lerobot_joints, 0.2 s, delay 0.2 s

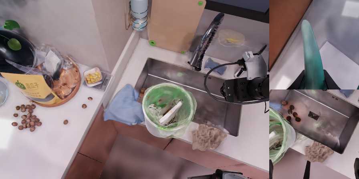R joints -12 78 98 -83 -5 -12, 283 -295 315, 45 -1 -89, 2 -100 2, 98. L joints 89 141 126 -43 -2 -3, -1 855 83, -3 52 -85, 100 6 0, 19. Camera 54 56 842, 45 -3 -89, -10 -99 -2
{"right_j1.pos": -12.1, "right_j2.pos": 78.4, "right_j3.pos": 98.4, "right_j4.pos": -83.1, "right_j5.pos": -4.9, "right_j6.pos": -12.2, "right_grip.pos": 100, "left_j1.pos": 89.4, "left_j2.pos": 141.1, "left_j3.pos": 125.8, "left_j4.pos": -43.1, "left_j5.pos": -2.0, "left_j6.pos": -3.3, "left_grip.pos": 19}

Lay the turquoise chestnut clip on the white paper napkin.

{"right_j1.pos": -12.1, "right_j2.pos": 78.4, "right_j3.pos": 98.4, "right_j4.pos": -83.1, "right_j5.pos": -4.9, "right_j6.pos": -12.2, "right_grip.pos": 100, "left_j1.pos": 88.9, "left_j2.pos": 144.2, "left_j3.pos": 118.3, "left_j4.pos": -33.7, "left_j5.pos": -2.2, "left_j6.pos": -3.8, "left_grip.pos": 10}
